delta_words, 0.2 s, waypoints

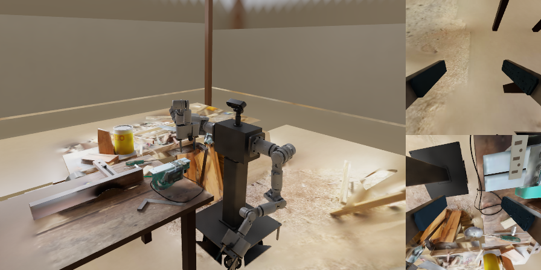R -104 720 1688, -1 100 0, -86 -1 -51, 94. L 117 1227 1189, -57 67 -48, -66 -2 75, 94. Base. Camera 930, 0 34 94, 100 0 0

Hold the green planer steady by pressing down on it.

R right 0 tipaway 0 B510499508
